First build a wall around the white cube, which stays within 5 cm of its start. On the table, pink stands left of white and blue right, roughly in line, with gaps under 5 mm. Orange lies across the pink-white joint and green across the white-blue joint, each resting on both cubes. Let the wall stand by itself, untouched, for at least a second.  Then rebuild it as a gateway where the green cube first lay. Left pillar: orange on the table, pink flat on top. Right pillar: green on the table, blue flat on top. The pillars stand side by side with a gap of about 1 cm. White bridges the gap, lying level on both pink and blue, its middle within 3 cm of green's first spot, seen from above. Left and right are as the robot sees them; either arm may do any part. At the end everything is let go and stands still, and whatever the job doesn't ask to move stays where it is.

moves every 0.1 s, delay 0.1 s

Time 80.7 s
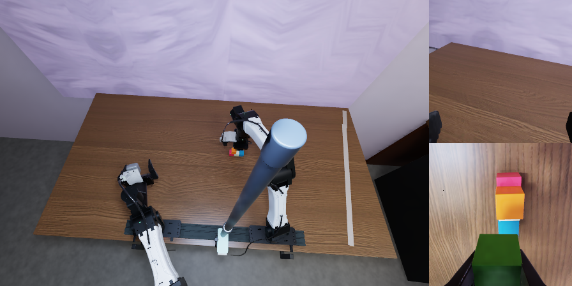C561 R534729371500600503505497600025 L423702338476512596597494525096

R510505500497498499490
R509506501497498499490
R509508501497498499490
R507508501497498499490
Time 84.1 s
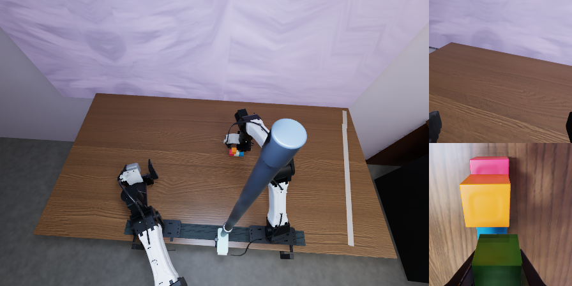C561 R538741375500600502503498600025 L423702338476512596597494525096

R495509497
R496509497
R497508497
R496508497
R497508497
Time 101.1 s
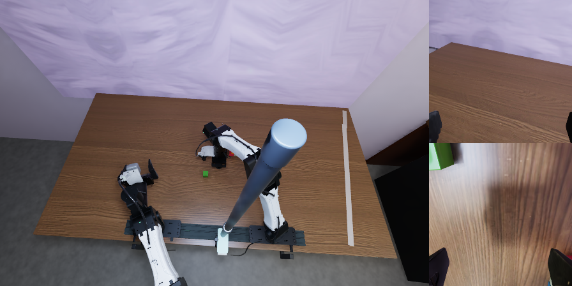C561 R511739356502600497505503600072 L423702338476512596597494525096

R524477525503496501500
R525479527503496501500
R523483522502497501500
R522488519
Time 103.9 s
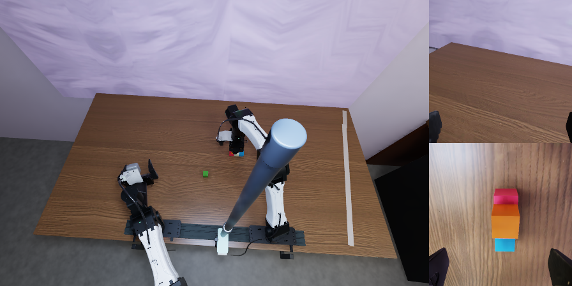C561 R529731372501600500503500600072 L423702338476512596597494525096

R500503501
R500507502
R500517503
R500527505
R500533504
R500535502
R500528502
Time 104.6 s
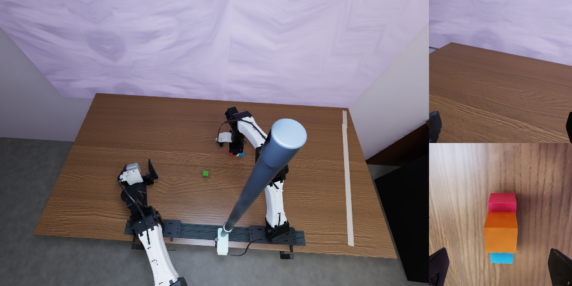C561 R529738373502600499503501600072 L423702338476512596597494525096

R499520503
R499512503502501501484
R499509502501501501484
R500507500500501500491
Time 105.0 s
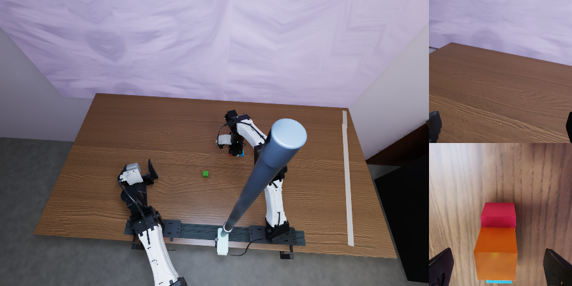C561 R529743374501600500503500600061 L423702338476512596597494525096

R500507498
R500506498
R500505498
R500505498500500500478
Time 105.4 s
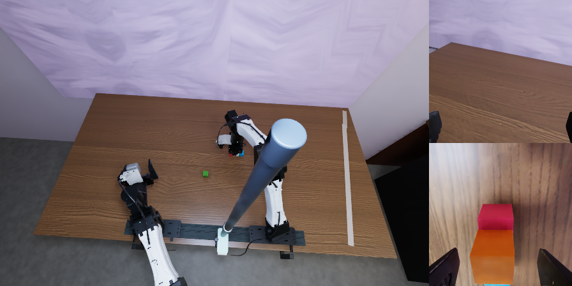C561 R529743374501600500503500600056 L423702338476512596597494525096

R500504498500500500478
R500502499500500500488
hold
hold
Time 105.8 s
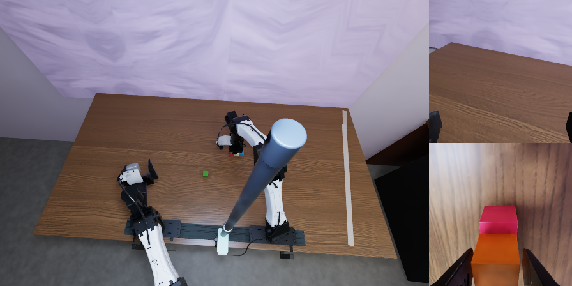C561 R530745374501600499503501600035 L423702338476512596597494525096

hold
R500499500500500500465
R500499499500500500465
R500499500500500500477
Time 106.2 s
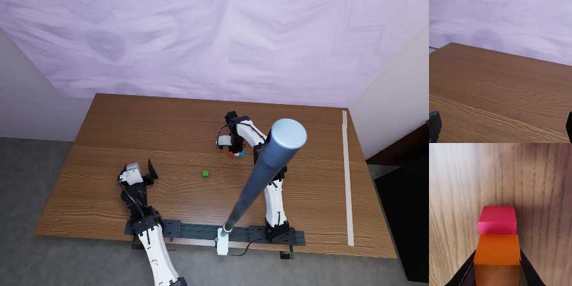C561 R529745374501600500503500600024 L423702338476512596597494525096

R500499500500500500477
R500499500500500500477
R499496502501500501490
R498493505502500501490
R497482505503500501490
R495471506503500502490
R489461501503500502490
R483455495503500502490
R475461482
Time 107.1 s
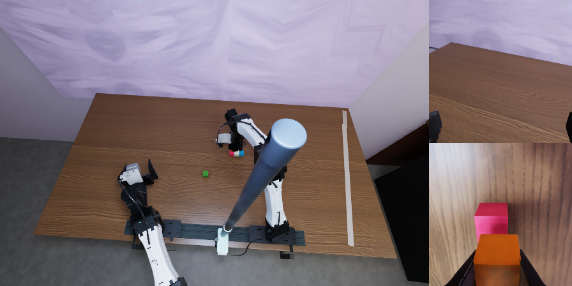C561 R529741375501600501504499600025 L423702338476512596597494525096

R466465473501499501490
R467470474
R468477473
R470482472500501501490
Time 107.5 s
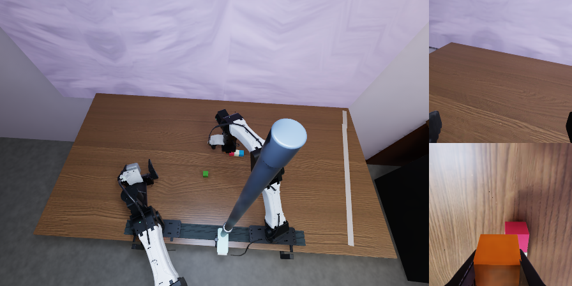C561 R519735369501600500501500600025 L423702338476512596597494525096

R469484470
R477485477
R476484477
R474483476501502501490
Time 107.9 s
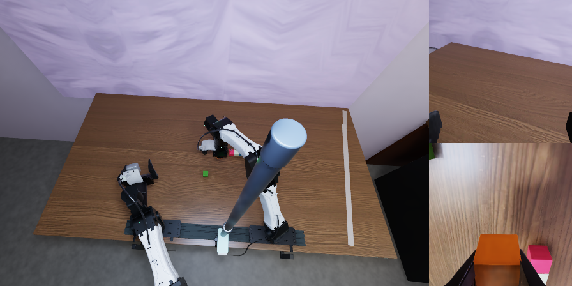C561 R509735361502600499501501600025 L423702338476512596597494525096

R468483472
R474483478
R473483479
R473483482502501502490
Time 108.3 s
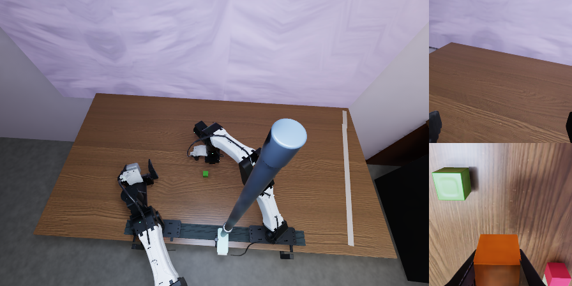C561 R500735353504600498500502600025 L423702338476512596597494525096

R471482482502501503490
R473483485502501503490
R477487485
R482490488
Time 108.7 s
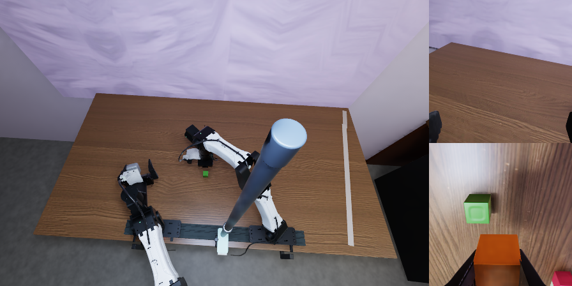C561 R493732349503600499501501600025 L423702338476512596597494525096

R484492490
R485494491
R486496491
R488497492
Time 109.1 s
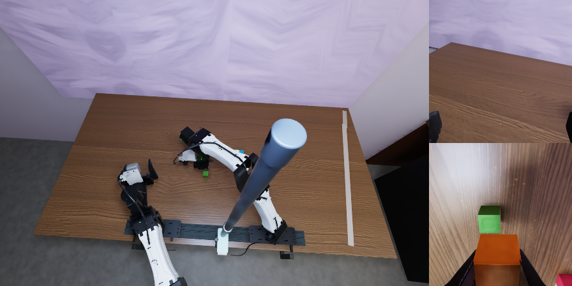C561 R488731346502600500502500600025 L423702338476512596597494525096

R489497493
R488497493
R488497493
R490497494
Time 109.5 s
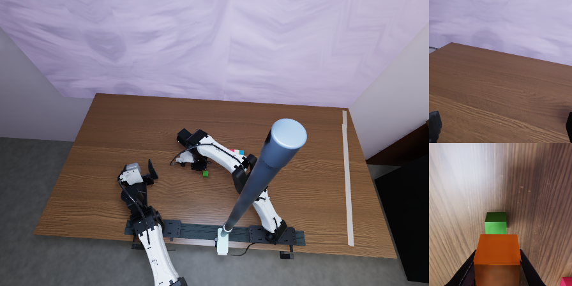C561 R486731344502600500502500600025 L423702338476512596597494525096

R493497496
R495497498
R495497499
R496497498
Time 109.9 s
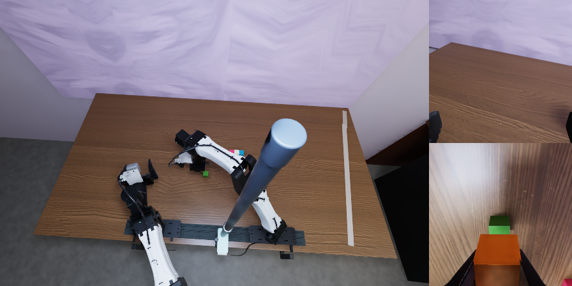C561 R485731344502600500503500600025 L423702338476512596597494525096

R497498498
R499499497
R499500499
hold
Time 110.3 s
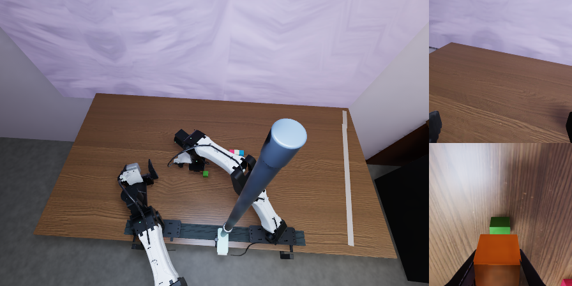C561 R484730343502600500502500600025 L423702338476512596597494525096

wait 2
R499504500
R499507500
R499518500
R500528500
R500541499
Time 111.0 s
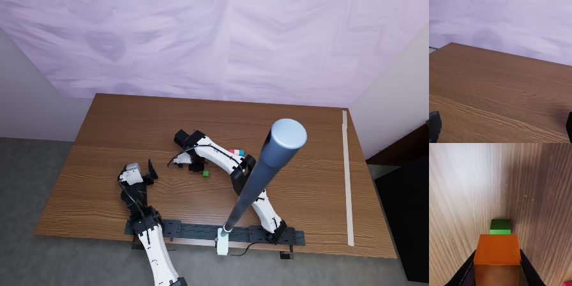C561 R484732343501600500502500600025 L423702338476512596597494525096

R498548501
R496536502
R495529503
R495524504503499502490
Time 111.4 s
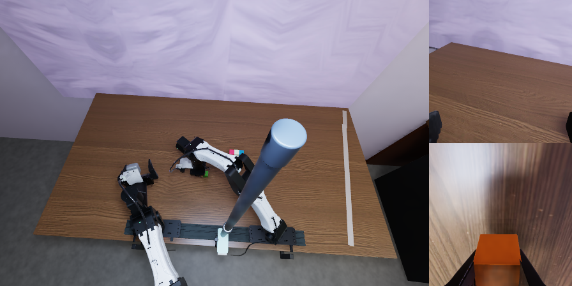C561 R485744342504600498502502600025 L423702338476512596597494525096

R496521503502499502490
R498521501
R500515500
R500509500
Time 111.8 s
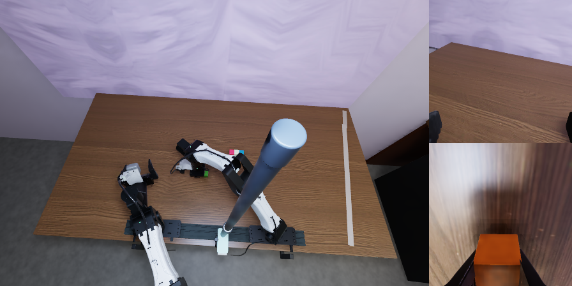C561 R484749343502600499502501600025 L423702338476512596597494525096

R500505500
R501505499
R502505499
R502505499
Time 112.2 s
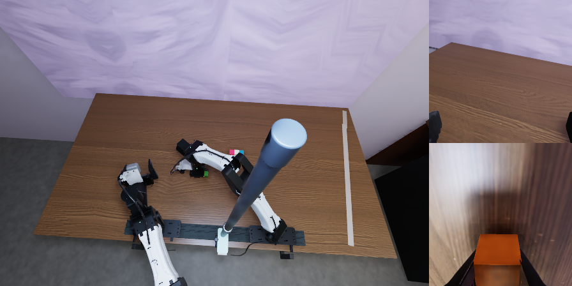C561 R483750343502600500502500600025 L423702338476512596597494525096

R502504499
R501502500
hold
hold
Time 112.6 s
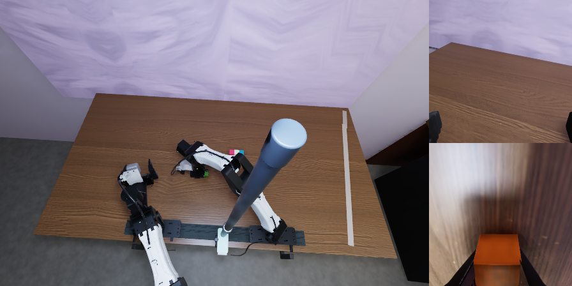C561 R484751343502600500502500600025 L423702338476512596597494525096

R500500500501500500516
R500500500501500500516
R500500500501500500514
hold
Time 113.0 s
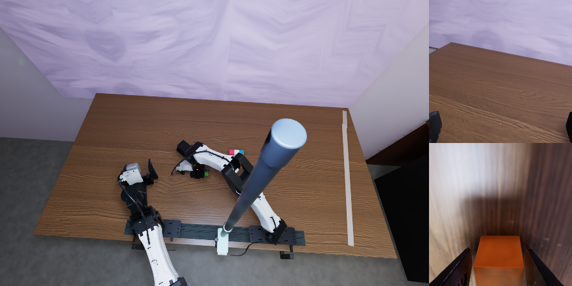C561 R484752343502600500502500600039 L423702338476512596597494525096

R500498502
R500498502
R499494503501500501517
R497491504502500502517
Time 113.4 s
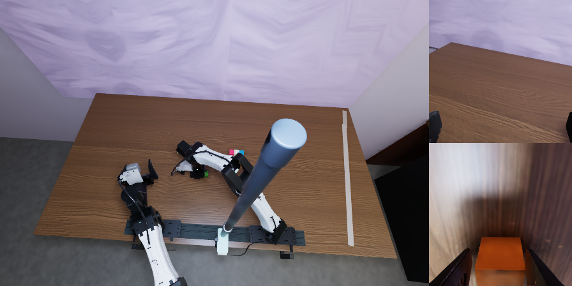C561 R484752343502600500502500600043 L423702338476512596597494525096

R495480505502500502509
R495469506503500503500
R499459510503500503500
R505454512502500502500
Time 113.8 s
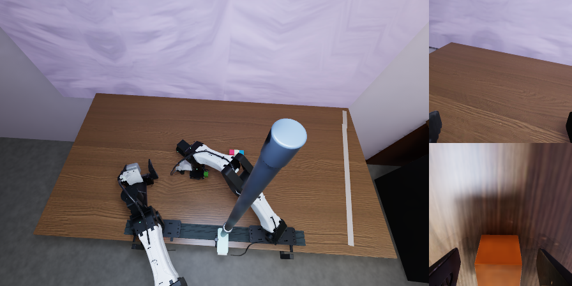C561 R483750343501600500502500600055 L423702338476512596597494525096

R518457519
R529463524
R531472523
R534480522500501500517
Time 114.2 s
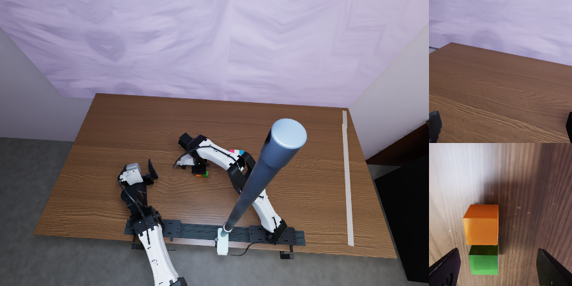C561 R487742348500600501502499600055 L423702338476512596597494525096

R536487520500499499517
R539490520499499498509
R528489514
R530487518
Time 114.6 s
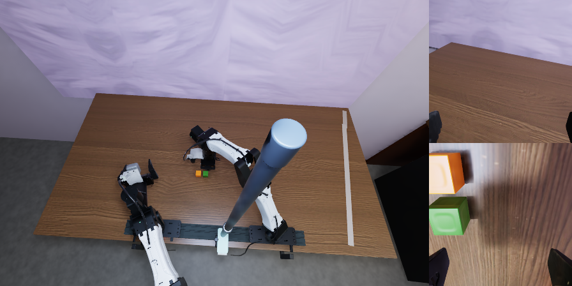C561 R498741354501600500503500600071 L423702338476512596597494525096

R532487520
R537487523
R528487517
R530487519
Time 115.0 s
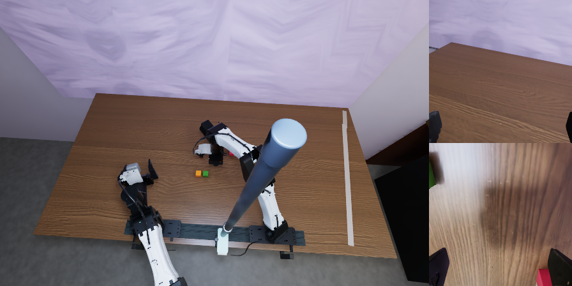C561 R507741361502600499504501600071 L423702338476512596597494525096

R529487519
R528487520
R524487518
R521487517
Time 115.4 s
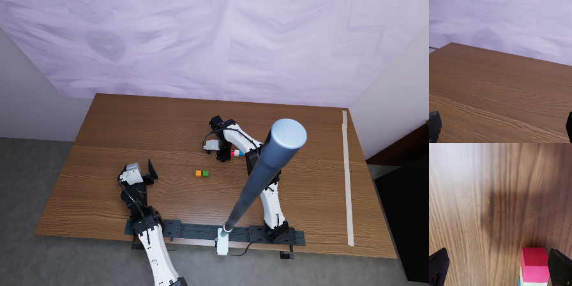C561 R516741366502600499503501600071 L423702338476512596597494525096

R516487515
R515488513
R513490511
R511492508
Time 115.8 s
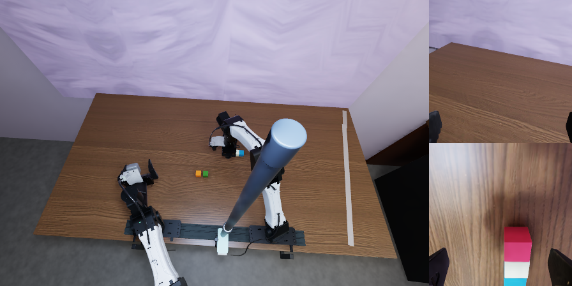C561 R521740370501600500503500600071 L423702338476512596597494525096

R511493508
R511495508
R511496508
R511497508
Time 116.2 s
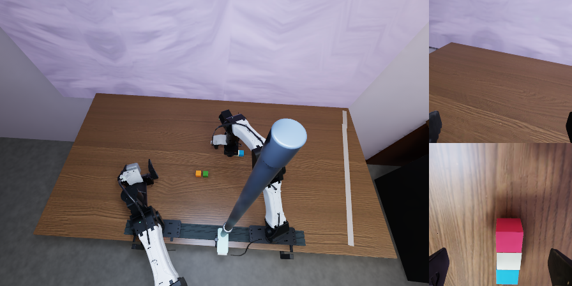C561 R523738372501600501502499600071 L423702338476512596597494525096

R508498505
R506499503
R504500501
R504500501
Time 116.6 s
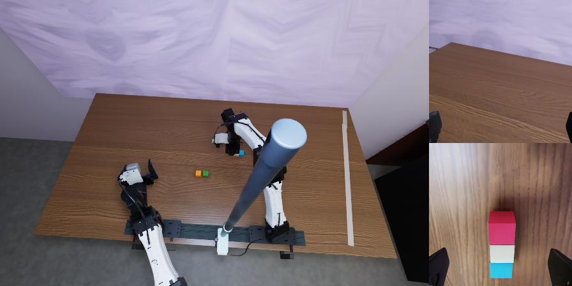C561 R525738373500600502502498600071 L423702338476512596597494525096

R504500501
R504500501
R504501501
R503501500
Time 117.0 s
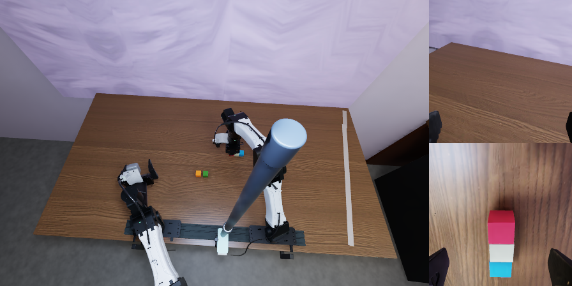C561 R525738373501600501502499600071 L423702338476512596597494525096

hold
hold
hold
hold
